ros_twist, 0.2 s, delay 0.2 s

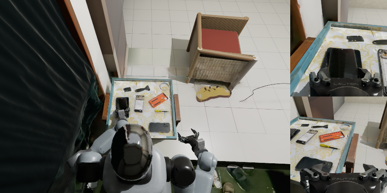R 295 -315 169, 78 23 -58, 27 -96 -2, 101. L 542 159 25, 81 14 -57, 17 -99 1, 76. Camera -92 -42 1332, 49 1 -87, 2 -100 0

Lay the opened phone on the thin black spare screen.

right_twist: {linear: {x: 0.000, y: 0.000, z: 0.000}, angular: {x: 0.00, y: 0.00, z: 0.00}}
right_gripper: {position: 0.101}
left_twist: {linear: {x: -0.001, y: 0.001, z: -0.002}, angular: {x: -0.01, y: 0.01, z: 0.00}}
left_gripper: {position: 0.101}
